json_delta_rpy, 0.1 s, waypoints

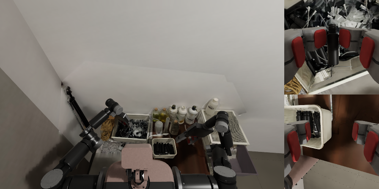R 355 -334 154, 4 37 -93, 0 -93 -37, 95. L 540 129 100, 15 -20 -97, -54 -83 9, 17. Camera -126 -27 1223, 69 2 -73, 0 -100 -2

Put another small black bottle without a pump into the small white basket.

{"right": {"position": {"x": -1.0, "y": -2.3, "z": -1.7}, "rotation": {"roll": -0.3, "pitch": 0.3, "yaw": 0.3}, "grip": 0.89}, "left": {"position": {"x": 2.0, "y": -2.0, "z": 32.0}, "rotation": {"roll": 0.1, "pitch": 0.0, "yaw": -0.1}}}
